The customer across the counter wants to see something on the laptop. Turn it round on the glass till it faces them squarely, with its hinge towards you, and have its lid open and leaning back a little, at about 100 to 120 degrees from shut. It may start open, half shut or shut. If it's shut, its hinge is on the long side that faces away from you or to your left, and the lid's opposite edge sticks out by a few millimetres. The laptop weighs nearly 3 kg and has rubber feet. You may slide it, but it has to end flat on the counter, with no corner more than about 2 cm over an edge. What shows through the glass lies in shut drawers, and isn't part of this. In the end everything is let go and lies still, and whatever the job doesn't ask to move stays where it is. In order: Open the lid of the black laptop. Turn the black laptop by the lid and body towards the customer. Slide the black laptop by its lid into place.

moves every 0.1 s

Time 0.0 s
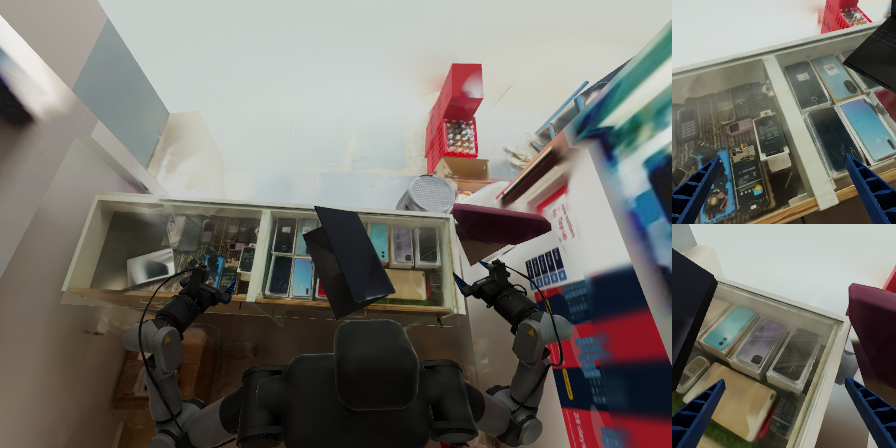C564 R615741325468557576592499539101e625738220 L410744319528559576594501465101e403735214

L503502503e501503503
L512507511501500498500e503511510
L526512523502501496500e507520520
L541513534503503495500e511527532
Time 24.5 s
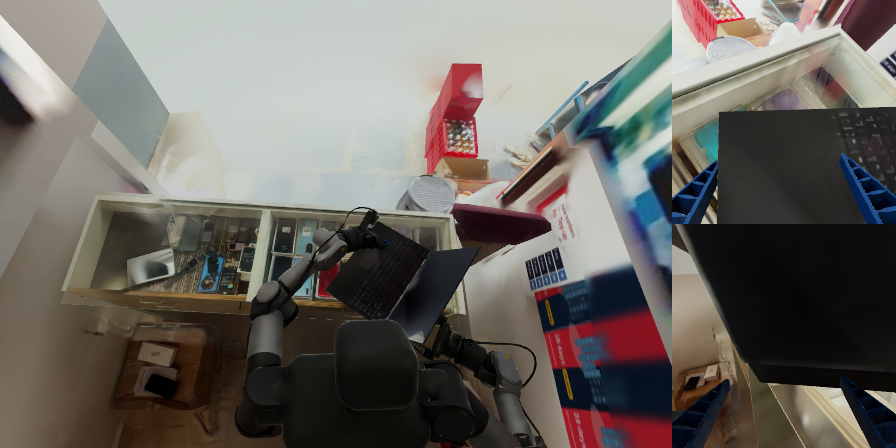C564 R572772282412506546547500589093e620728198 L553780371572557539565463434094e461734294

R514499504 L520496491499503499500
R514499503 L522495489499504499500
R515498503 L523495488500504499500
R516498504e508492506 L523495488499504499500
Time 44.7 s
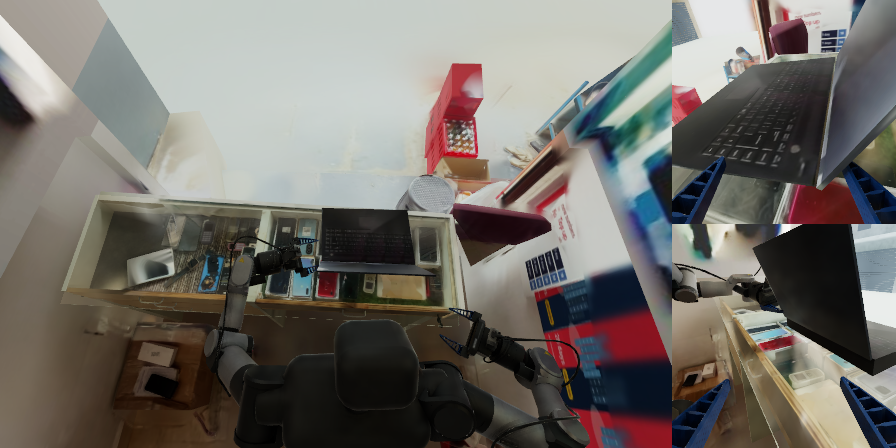C564 R596761283412507547547500588093e633710210 L491772349594518530528511405092e422750264

L493493490
L478485489
L463475490
L456470493
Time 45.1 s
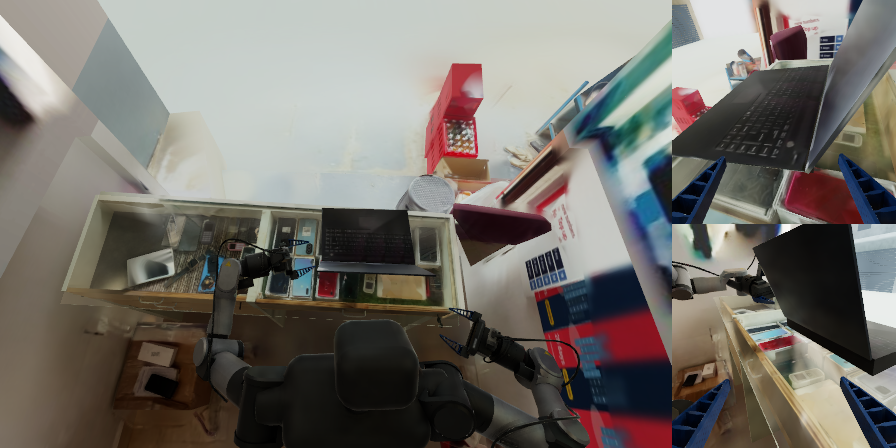C564 R596761283412507547547500588093e633710210 L481764344594518530528511405091e415747259

L458471492
L457471492
L457471491
L474484496e484481495
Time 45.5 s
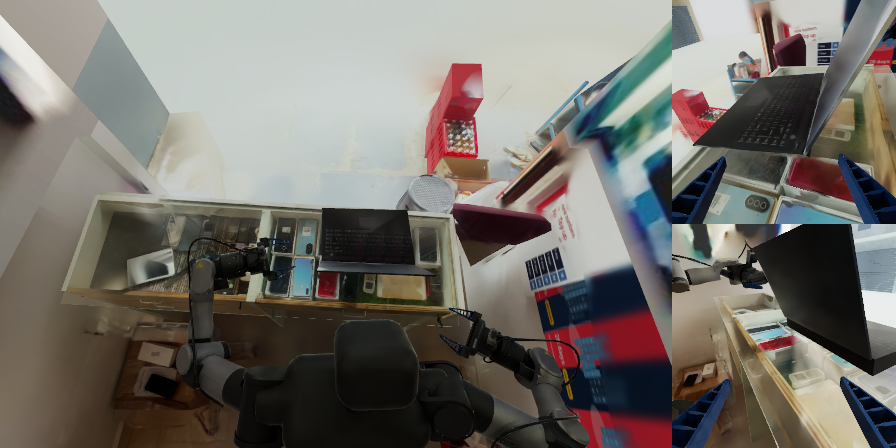C564 R596761283412507547547500588093e633710210 L465751341594518530528512405091e408740256

L491496500e491489498
L499504500
L499502501
hold
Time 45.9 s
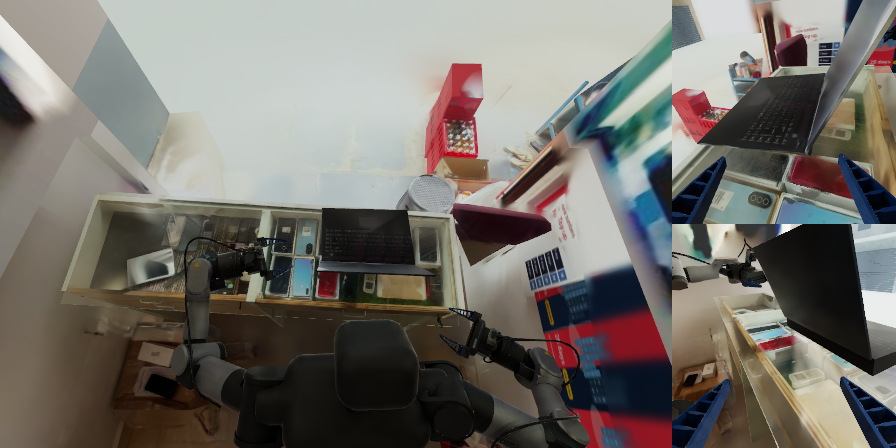C564 R596761283412507547547500588093e633710210 L464751340594518530529511405091e406738255

hold
hold
hold
hold
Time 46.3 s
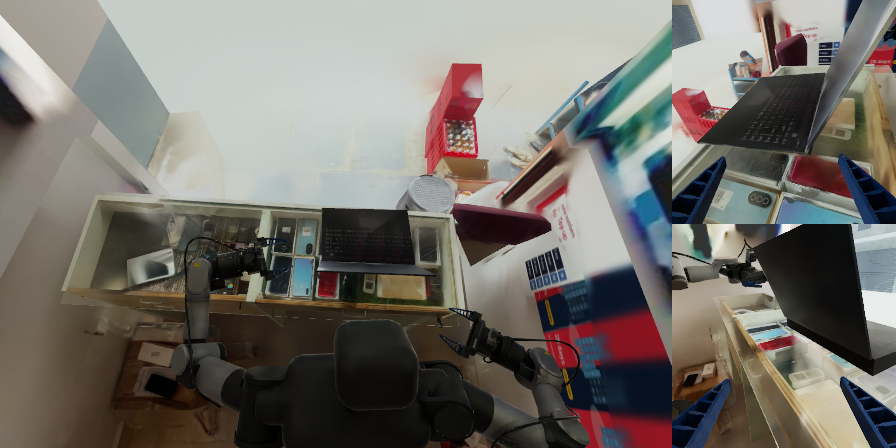C564 R596761283412507547547500588093e633710210 L464751341594518530529511405091e406738256

hold
hold
hold
hold
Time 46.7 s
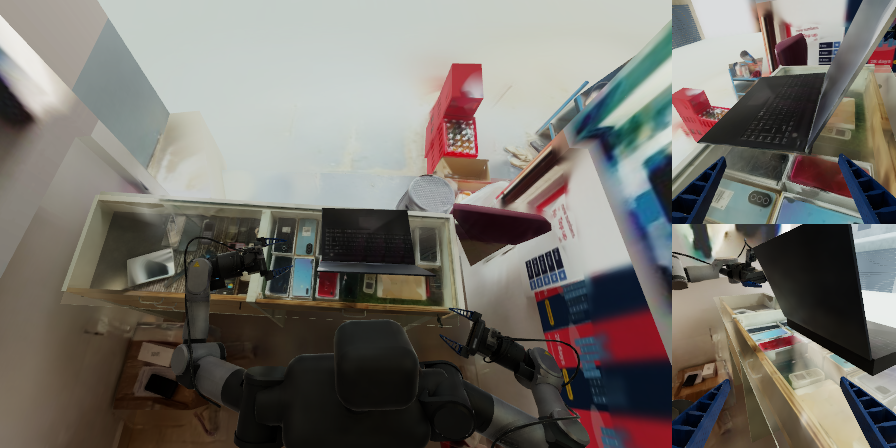C564 R596761283412507547547500588093e633710210 L464751341594518530529511405091e406737256

hold
hold
hold
hold
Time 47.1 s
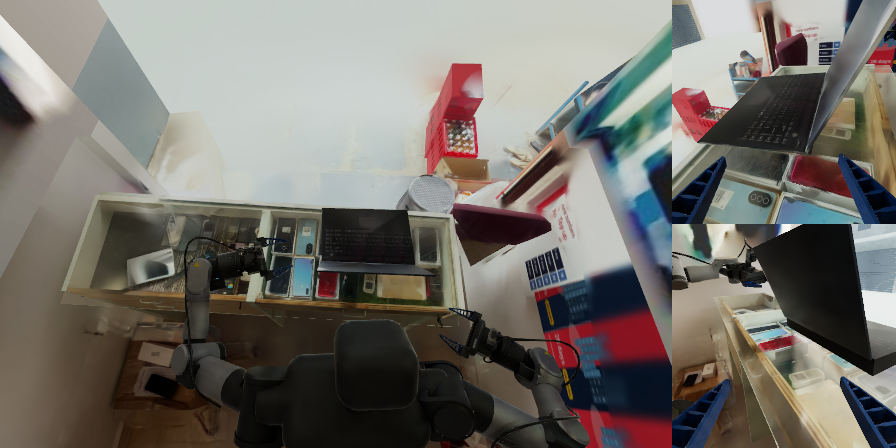C564 R596761283412507547547500588093e633710210 L464751341594518530529511405091e406737256

done
